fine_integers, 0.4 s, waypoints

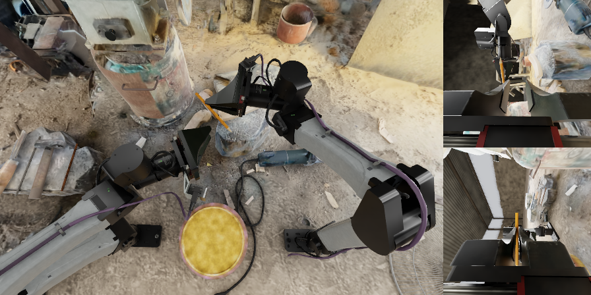R 339 34 304, 15 99 1, 0 1 -100, 6. L 259 44 268, 44 -89 -11, -10 7 -99, 37. Camera 66 -3 704, 35 2 -94, 3 -100 -1
33935,3438,30367,-15605,1142,-1201,608,25923,4364,26808,-5447,20856,-19004,3730

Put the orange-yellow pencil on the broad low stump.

34029,3428,29980,-15708,1218,-1105,0,25722,4337,30089,-4713,19630,-19672,3766
